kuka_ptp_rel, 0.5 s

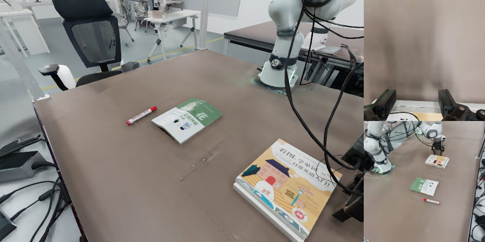R joints 32 39 6 -101 -7 138 -48, 519 410 26, 0 0 -100, 100 1 0, 64. Camera 923 289 431, -51 -57 -64, -74 67 0

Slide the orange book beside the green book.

PTP_REL {A1 -0.76, A2 -0.33, A3 -1.21, A4 -0.27, A5 1.39, A6 0.15, A7 0.21}
GRIP(64.0)
